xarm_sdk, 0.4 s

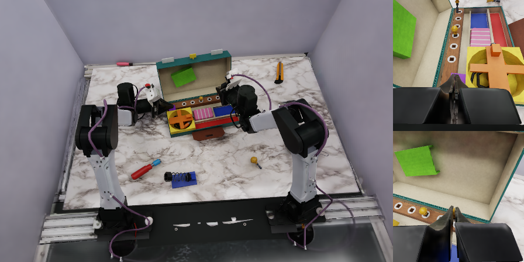R 505 -77 101, 88 46 -11, 47 -89 1, 3. L 458 135 60, 26 -96 -15, -97 -25 -8, 0. Camera -127 40 890, 48 -1 -88, -5 -100 -2
right.set_servo_cartesian([504.7, -76.6, 101.0, 175.8, -83.7, 31.9])
right.set_gripper_position(32)
left.set_servo_cartesian([457.8, 135.4, 60.5, -150.8, -80.3, -104.6])
left.set_gripper_position(0)

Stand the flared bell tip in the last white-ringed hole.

right.set_servo_cartesian([502.9, -78.2, 72.0, 180.0, -81.0, 27.8])
right.set_gripper_position(0)
left.set_servo_cartesian([452.9, 136.0, 46.6, -177.2, -79.9, -77.5])
